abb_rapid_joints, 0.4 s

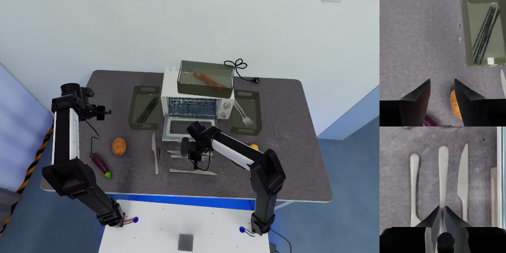R joints 42 110 80 -46 -13 -45, 278 0 63, 1 33 -94, 100 -3 0, 7. L joints 20 98 96 -61 10 19, 398 418 205, 47 -1 -88, 0 -100 0, 35. Camera -90 8 939, 52 0 -85, 4 -100 2
T_ROB_R: MoveAbsJ [42.4,109.7,79.7,-46.3,-13.2,-44.9], vmax, fine, tool0;
T_ROB_R: g_MoveTo 7.1;
T_ROB_L: MoveAbsJ [20.3,98.4,96.3,-60.7,9.7,18.5], vmax, fine, tool0;
T_ROB_L: g_MoveTo 34.5;

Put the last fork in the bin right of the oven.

T_ROB_R: MoveAbsJ [40.7,108.6,80.4,-49.0,-13.2,-45.2], vmax, fine, tool0;
T_ROB_R: g_MoveTo 0.0;
T_ROB_L: g_MoveTo 35.5;
